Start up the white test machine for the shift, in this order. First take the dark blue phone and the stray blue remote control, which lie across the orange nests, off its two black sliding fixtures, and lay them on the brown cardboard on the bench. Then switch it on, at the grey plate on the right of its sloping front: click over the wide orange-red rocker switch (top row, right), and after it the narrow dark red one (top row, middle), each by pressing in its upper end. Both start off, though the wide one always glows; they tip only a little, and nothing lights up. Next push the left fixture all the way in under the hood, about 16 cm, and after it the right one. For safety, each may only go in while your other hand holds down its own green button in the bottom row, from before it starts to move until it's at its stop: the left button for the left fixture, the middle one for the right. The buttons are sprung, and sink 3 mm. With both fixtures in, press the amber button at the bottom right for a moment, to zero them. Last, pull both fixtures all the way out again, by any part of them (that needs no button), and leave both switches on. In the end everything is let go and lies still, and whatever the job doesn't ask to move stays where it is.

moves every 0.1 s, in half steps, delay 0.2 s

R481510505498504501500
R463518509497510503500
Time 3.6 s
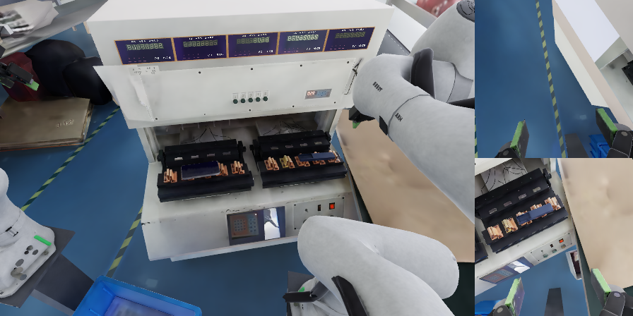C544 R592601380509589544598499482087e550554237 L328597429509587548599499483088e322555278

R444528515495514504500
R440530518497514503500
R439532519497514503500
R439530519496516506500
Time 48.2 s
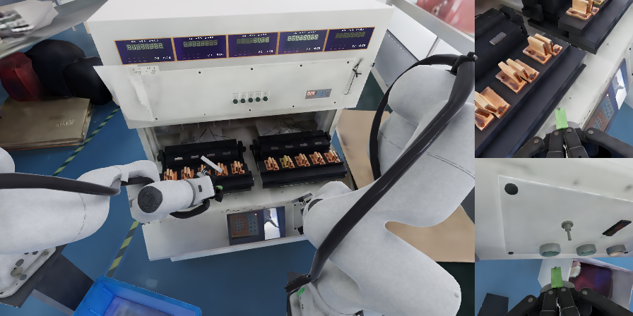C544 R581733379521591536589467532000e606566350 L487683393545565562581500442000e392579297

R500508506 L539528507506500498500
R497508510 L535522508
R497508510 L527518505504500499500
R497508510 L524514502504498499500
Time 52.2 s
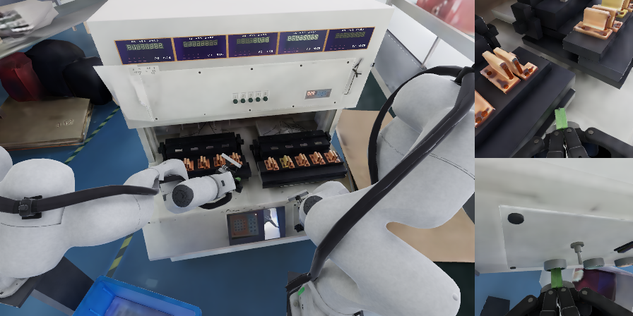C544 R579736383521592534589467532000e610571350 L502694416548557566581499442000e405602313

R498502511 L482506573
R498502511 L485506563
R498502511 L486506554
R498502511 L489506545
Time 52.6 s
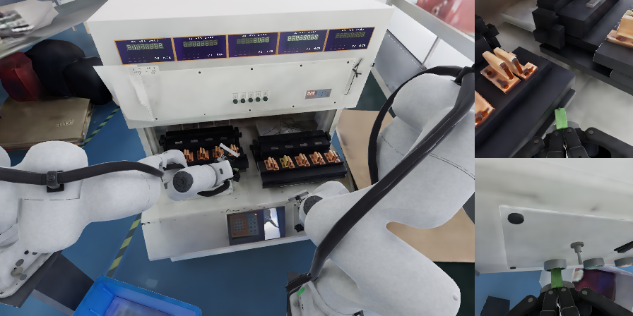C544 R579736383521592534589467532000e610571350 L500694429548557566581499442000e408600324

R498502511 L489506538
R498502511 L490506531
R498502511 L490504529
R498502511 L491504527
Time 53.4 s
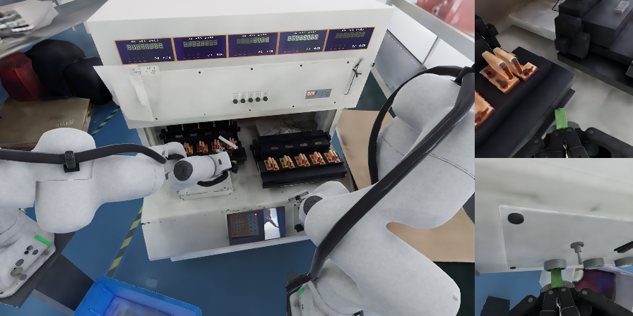C544 R579736383521592534589467532000e610571350 L499694440548558566581500442000e409600334

R498502511 L492504518
R498502511 L492504518
R498502511 L492504518
R498502511 L492504518
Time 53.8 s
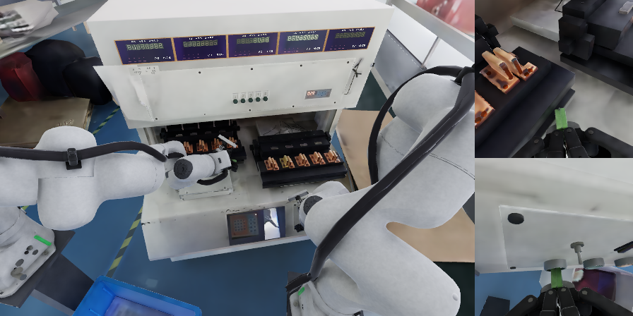C544 R579736383521592534589467532000e610571350 L498694442548558566581500442000e409600335

R498502511 L491504521
R498502511 L489504521
R498502511 L489506521
R498502511 L488506519
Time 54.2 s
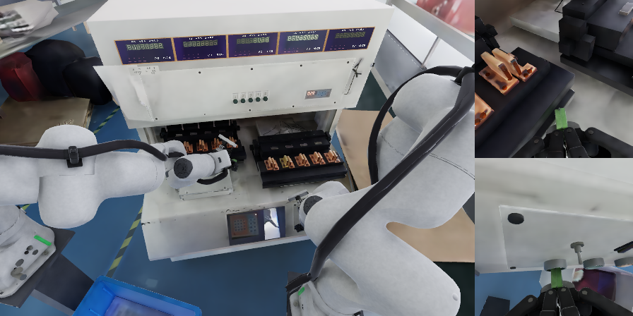C544 R579736383521592534589467532000e610571350 L499694442548558566581499441000e409600336

R498502511 L488506519
R498502511 L488506519
R498502511 L488506519
R498502511 L488506519
R498502511 L488506519
R498502511 L488506519
R498502511 L488506519
R498502511 L488506519
R498502511 L488506519
R498502511 L488506519
R500496500 L496506501501500502500
R502488489 L506506481
R515482477 L517504455500502500500
R526478471501498497500 L531498433
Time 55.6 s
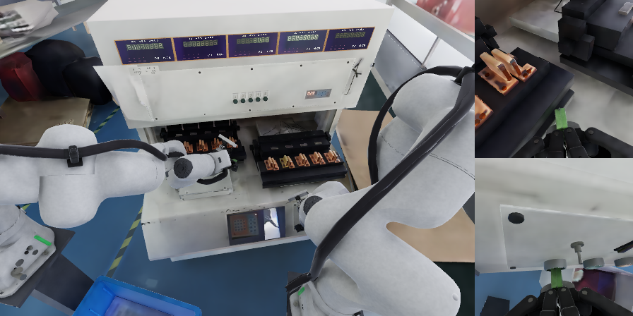C544 R579736383521591534589467532000e610571349 L499695442548558566581500441000e409600335

R537486480500498494500 L529498434500502500500
R538494494500496489500 L525498440500502500500
R536498506500496489500 L525498442500504500500
R531500503499496492500e508500493 L527498441
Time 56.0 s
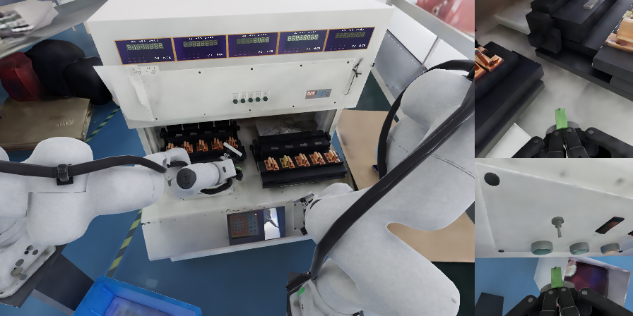C544 R585733379524590536587464533000e611567346 L504695429549558565580500439000e409602326

R530500502500496494500e511500490 L528498438502504499500
R530500500500498494500 L529500436
R520502501500498494500 L527500441499504498500
R514504508 L530498442
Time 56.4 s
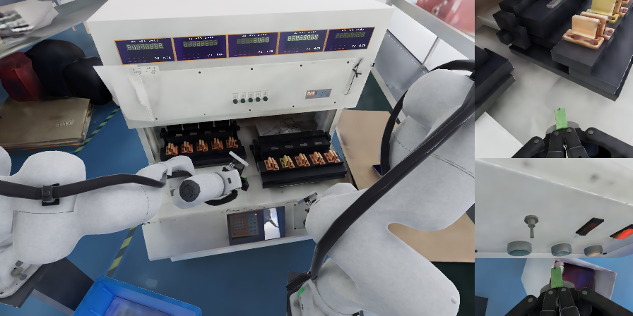C544 R592732380528589536584459536000e612567345 L510695415551558564578500437000e407603318

R508506510 L536498453500502500500
R503510509 L539500460500502500500
R499510509 L540502475500504500500
R497510510 L537498491
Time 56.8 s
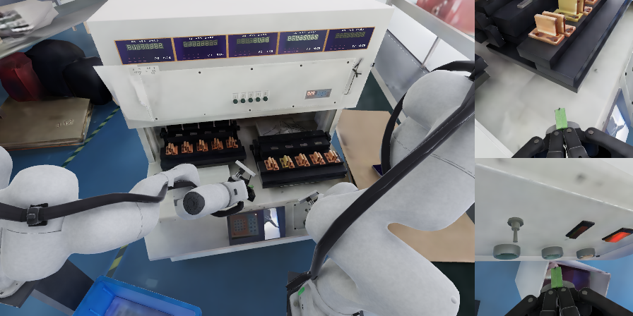C544 R595733383530588537582456536000e612567345 L517695403553558562576500435000e405606311

R497508510 L534498500
R498508507 L532500499500502500500
R499506503e510510498 L524502502
R498504501e511508496 L521500505
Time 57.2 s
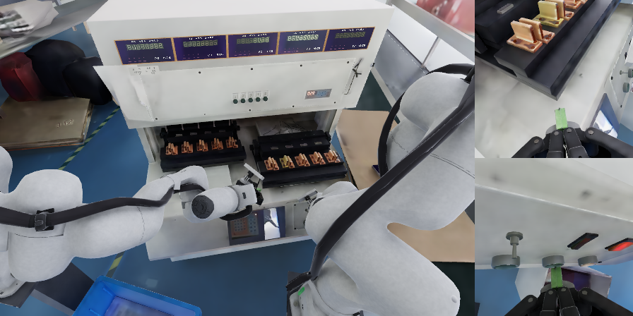C544 R594734385530588537582456536000e612569347 L524695400554558561575500434000e405610312

R499504503 L519500506
R500504504 L518498504
R499502503 L510500503
R499502503 L510500503499502498500
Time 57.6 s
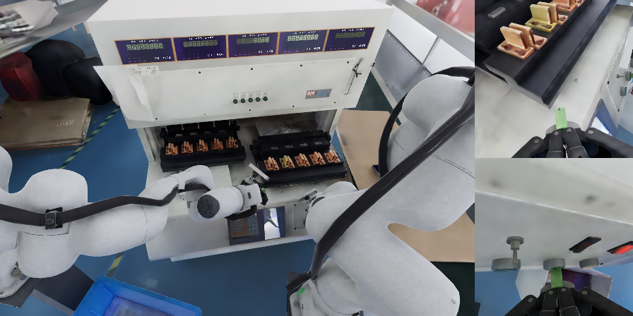C544 R594735386530588537583457536000e613570346 L528695401554558561575500433000e406612315

L512500504
R498504507 L515498507
R499506509 L515500507
R497506510 L510500503
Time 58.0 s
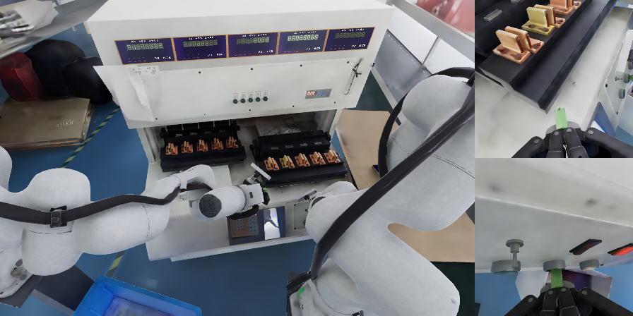C544 R594735386530588537583457536000e613571346 L530695401555557561574500433000e407613316

R497504510 L504500500
R498502511
R498502511
R498502511
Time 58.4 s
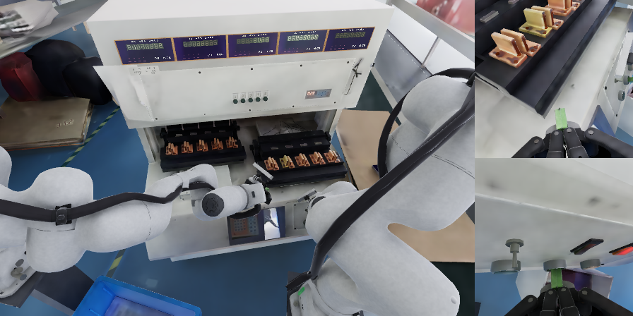C544 R594736386530588536583457536000e613571346 L532695402555558560574500433000e407614318

R498502511
R498502511
R498502511
R498502511
R498502511
R498502511
R498502511
R498502511
R498502511 L499500509
R498502511 L496500518
R498502511 L496500523
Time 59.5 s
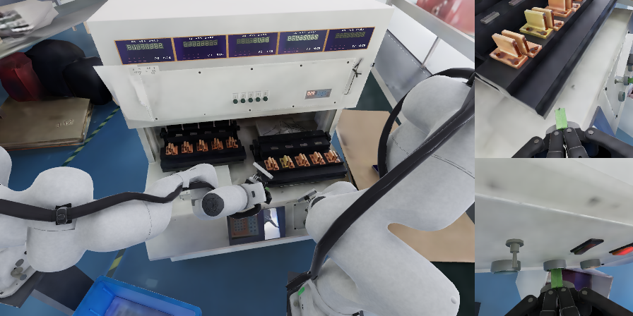C544 R594736386530588536583457536000e613571346 L532695402555557561574500433000e407614318

R498502511 L498502518
R498502511 L499502515
R498502511 L494502524
R498502511 L490502542
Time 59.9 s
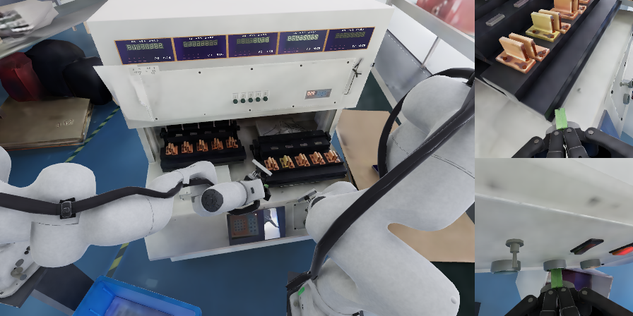C544 R594736386530588536583457536000e613571346 L532695406556557560574499433000e408613321

R498502511 L484504561
R498502511 L481506580
R498502511 L480506589
R498502511 L480506589
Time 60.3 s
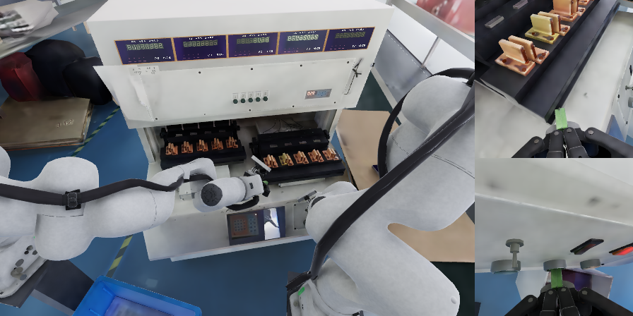C544 R594736386530588536583457536000e613571346 L531694411556557560573499432000e409612325

R498502511 L481506586
R498502511 L481506580
R498502511 L482506577
R498502511 L483506568
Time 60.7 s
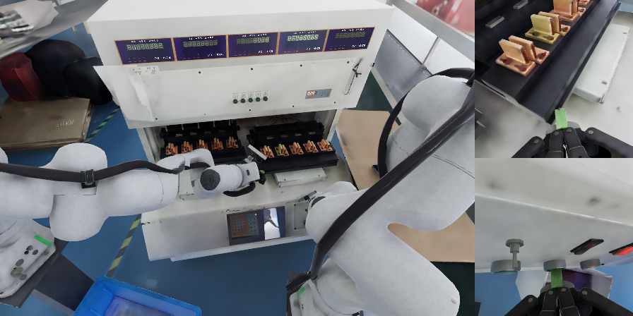C544 R594736386530588536583457536000e613571346 L529694426556557560574499432000e410612336

R498502511 L484506559
R498502511 L486506548
R498502511 L487506541
R498502511 L488506536
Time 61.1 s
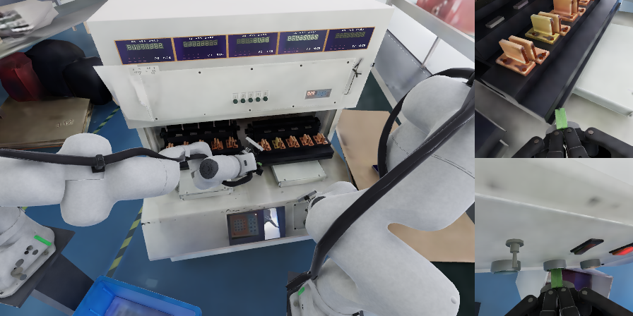C544 R594736386530588536583457536000e613571346 L527694438556557560574499432000e410612345

R498502511 L489506534
R498502511 L490506529
R498502511 L491506527
R498502511 L491506522
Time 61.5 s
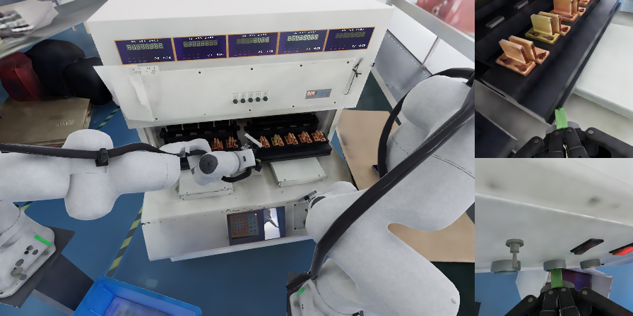C544 R594736386530588536583457536000e613571346 L526694443556557560574499432000e409612349

R498502511 L491506522
R498502511 L491506521
R498502511 L491506521
R498502511 L491506521
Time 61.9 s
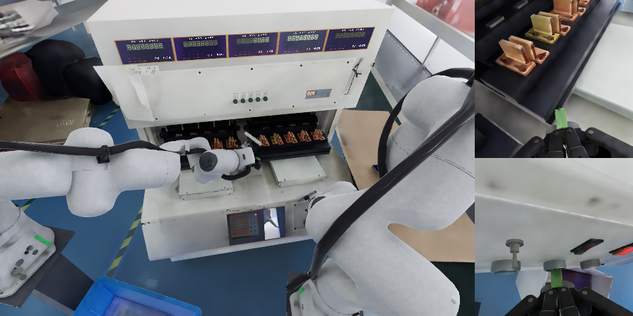C544 R594736386530588536583457536000e613571346 L526694445556557560574499432000e409612351

R498502511 L491506522
R498502511 L491506522
R498502511 L491506522
R498502511 L490508519
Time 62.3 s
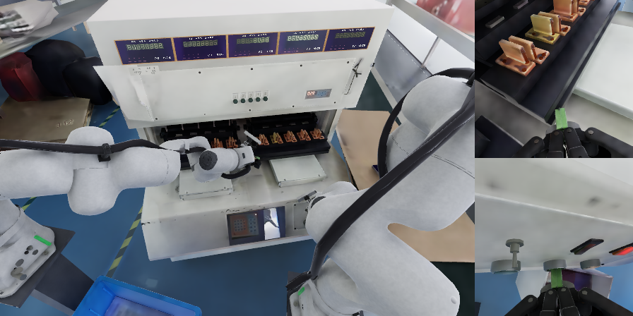C544 R594736386530588536583457536000e613571346 L525694446556557560574499432000e409613352

R498502511 L487508518
R498502511 L487508518
R498502511 L487508518
R498502511 L487508518
R498502511 L487508518
R498502511 L487508518
R498502511 L487508518
R498502511 L487508518
R498502511 L487508518
R498502511 L487508518
R498502511 L487508518
R498502511 L487508518
R500494496 L487508518
R502486482 L487508518
R520480473500496496500 L487508518
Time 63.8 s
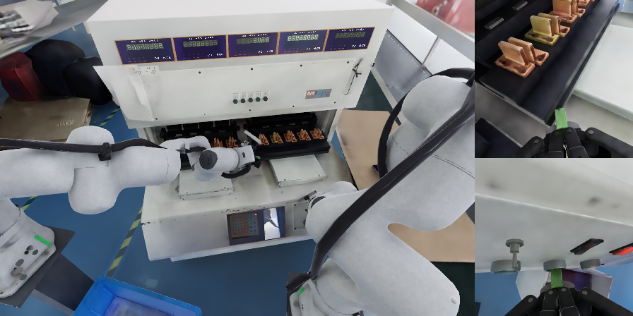C544 R594736386530588536583457536000e613570346 L526694447556557560573499432000e409613353

R540480470498496490500 L487508518
R546490487498498490500 L487508518
R540496500498496490500 L487508518
R536500506500496489500 L487508518
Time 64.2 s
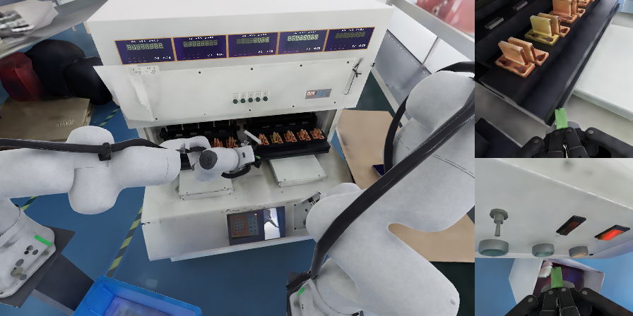C544 R599732382533587537580453538000e613567344 L526694447556557560573499432000e409613353

R535500502499498492500 L487508518
R527500503500498494500 L487508518
R524502508500496494500 L487508518
R512504510 L487508518
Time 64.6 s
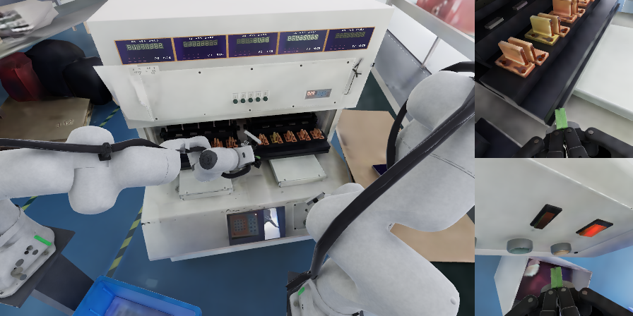C544 R607732383539584537576448540000e613567344 L526694447556557560573499432000e409613353

R504508511 L487508518
R498510511 L487508518
R499510509e509512501 L487508518
R496508508e509512501 L487508518
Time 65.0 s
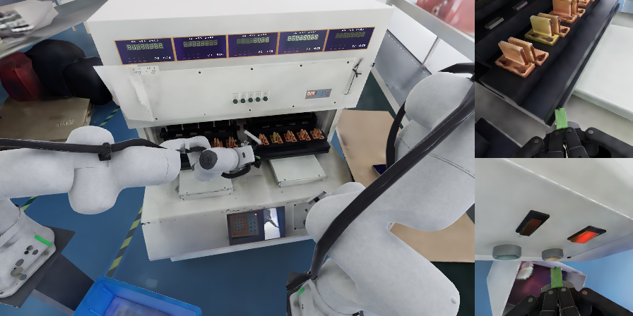C544 R609733386540583538574446541000e613568344 L526694447556557560573499432000e409613353

R498508507 L487508518
R500506504 L487508518
R500504504 L487508518
R501504502 L487508518
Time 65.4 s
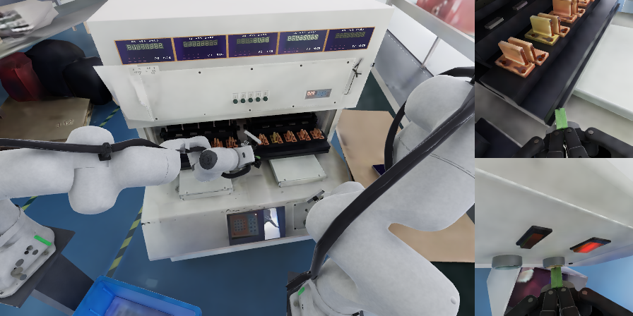C544 R609734388540583538574446541000e614570345 L526694447556557560573499432000e409613353

R499504503 L487508518
R498504501 L487508518
R498504501 L487508518
R498504505 L487508518
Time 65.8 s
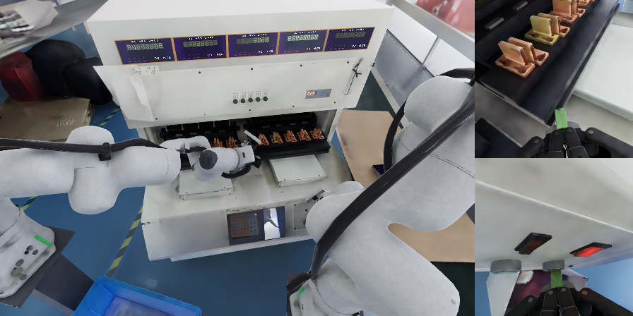C544 R609734389540583538574446541000e614570345 L526694447556557560573499432000e409613353

R497506510 L487508518
R497506510 L487508518
R497504510 L487508518
R497504510 L487508518
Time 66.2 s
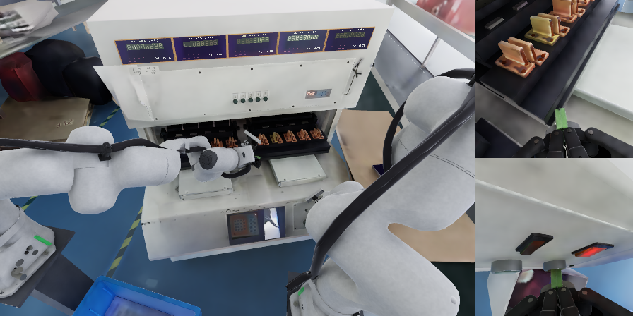C544 R609735388540584537574446541000e614571345 L526694447556557560573499432000e409613353

R497502510 L487508518
R497502510 L487508518
R497502510 L487508518
R497502510 L487508518
R497502510 L487508518
R497502510 L487508518
R497502510 L487508518
R497502510 L487508518
R497502510 L487508518
R497502510 L487508518
R497492492 L482504509503496503500
R497482474 L478498499503492503500
R483458466 L471492485504488500500
R474442469504498500500 L475488473504486500500
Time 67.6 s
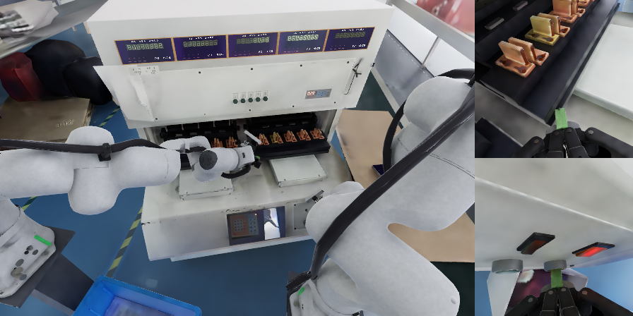C544 R608734388540584538574446541000e614569345 L525694447556557560574499433000e409613351

R475452486 L486490473504492499500
R474456493504496499500 L487492481502492499500
R468452499504494500500 L483492489504492499500
R458436501506494500500 L482488481504490499500
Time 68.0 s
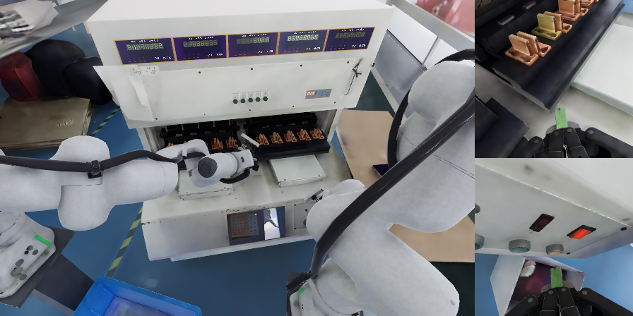C544 R604725383539583540573446541000e609560341 L521692442551556565579501438000e410611340

R476456494 L488492479502494499500
R474464499503498501500 L481492488503492501540
R464460507504496500500 L475488496504490499540
R458446507506494500500 L475488484504490499540
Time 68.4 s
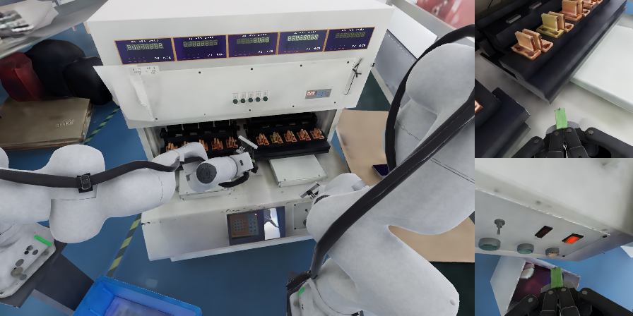C544 R597715384537581545572444542000e601551337 L518690438548554569582501442002e410611332

R460444506506494500500 L466490478506488498533
R458452513504494500500 L457486493506486498524
R455456521509500507540 L452486498506486498514
R449458523516504513540 L452488497504486500500
